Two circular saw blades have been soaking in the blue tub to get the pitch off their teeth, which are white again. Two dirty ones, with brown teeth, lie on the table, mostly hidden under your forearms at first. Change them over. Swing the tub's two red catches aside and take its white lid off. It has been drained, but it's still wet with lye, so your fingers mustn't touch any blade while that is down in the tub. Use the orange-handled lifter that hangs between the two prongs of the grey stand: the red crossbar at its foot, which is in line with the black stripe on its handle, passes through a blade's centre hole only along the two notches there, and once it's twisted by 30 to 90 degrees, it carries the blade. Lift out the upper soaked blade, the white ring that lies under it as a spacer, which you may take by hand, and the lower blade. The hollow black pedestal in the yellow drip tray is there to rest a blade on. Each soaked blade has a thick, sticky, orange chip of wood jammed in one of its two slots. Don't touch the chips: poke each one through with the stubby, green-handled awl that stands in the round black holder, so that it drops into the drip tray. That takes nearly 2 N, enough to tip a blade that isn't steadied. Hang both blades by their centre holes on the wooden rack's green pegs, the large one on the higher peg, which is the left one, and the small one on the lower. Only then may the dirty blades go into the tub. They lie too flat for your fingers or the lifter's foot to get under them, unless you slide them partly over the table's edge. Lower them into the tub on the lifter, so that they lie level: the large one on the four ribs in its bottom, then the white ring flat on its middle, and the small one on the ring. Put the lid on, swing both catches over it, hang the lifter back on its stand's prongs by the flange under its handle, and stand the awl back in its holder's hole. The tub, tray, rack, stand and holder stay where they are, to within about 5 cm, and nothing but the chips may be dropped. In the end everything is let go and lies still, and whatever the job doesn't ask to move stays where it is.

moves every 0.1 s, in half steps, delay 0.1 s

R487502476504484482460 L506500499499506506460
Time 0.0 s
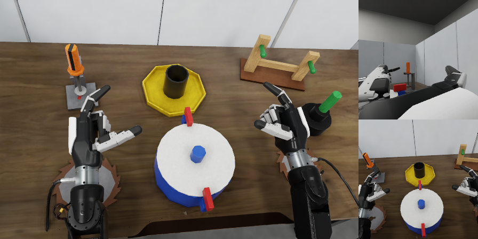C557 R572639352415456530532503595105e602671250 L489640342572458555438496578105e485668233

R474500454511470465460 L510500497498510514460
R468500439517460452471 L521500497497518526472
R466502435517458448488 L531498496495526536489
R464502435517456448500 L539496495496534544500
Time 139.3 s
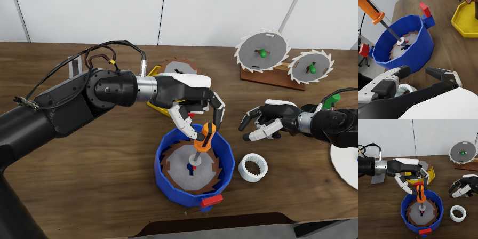C557 R566661343421552468494546589026e648592310 L535630325555557439578490561024e445602288

R529502453538454473500
R530500456540456473500
R530502456538456475500
R531508454538456473500e487458504
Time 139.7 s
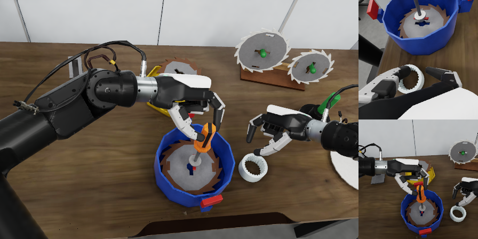C557 R571661334444574463470523593026e649583310 L535630325555557439578490561024e445605288

R531510454538458473500e478458511
R533514452538456473500 Le505520497
R527520449538454473500 Le505522497
R526534459527466477500e402470553
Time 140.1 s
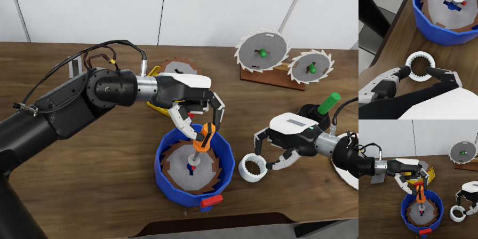C557 R576663327465590473448506585026e647578311 L535630325555558439578490561024e445606287

R521542464521470479500
R513528482512482487500
R507514493505496493500
R504506501505502497500
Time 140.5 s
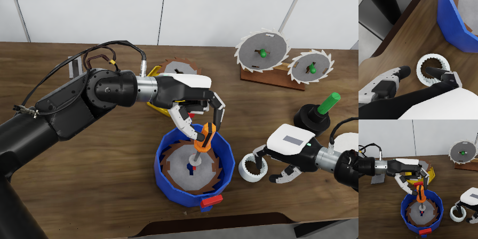C557 R579668320480596480432501573026e633575318 L535630325555557439578490561024e445607287

R502502502505502497500
hold
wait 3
R498514502500500500500 L499486508500494500490
R495526503502500498500 L498474514500490500490
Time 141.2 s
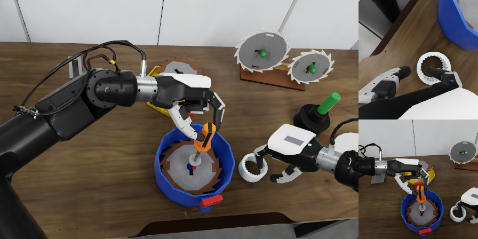C557 R580669321480596481432500574027e633576318 L535630325555557439578490562024e445607287

R496534499 L494444531500482500490
R498536498 L491416549502474498490
R501524496 L486396571506466499490
R501512496 L485390583506460499490
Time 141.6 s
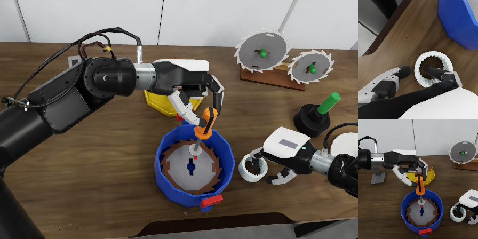C557 R579674321480596481432500573027e631580320 L534621331563556446569492572024e444602287

L483402599506458501490
L481414608506460501490
L481442623504462499490
L480464633504464499490
